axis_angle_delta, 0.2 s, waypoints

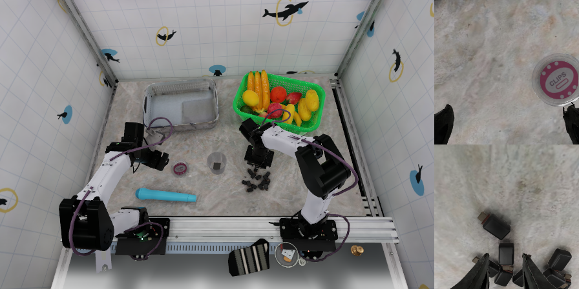R 248 -135 32, 0 1 -100, -30 -95 -1, 27. L 255 264 98, 37 -17 -91, -41 -91 0, 92. Camera -176 -29 971, 48 5 -87, 2 -100 -5

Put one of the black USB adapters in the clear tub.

right position: 0.0 0.0 -1.7; rotation: -0.78 0.61 -0.10 1.5; gripper: 2.7
left position: 0.0 0.0 0.1; rotation: -0.86 0.45 0.23 0.2; gripper: 9.2
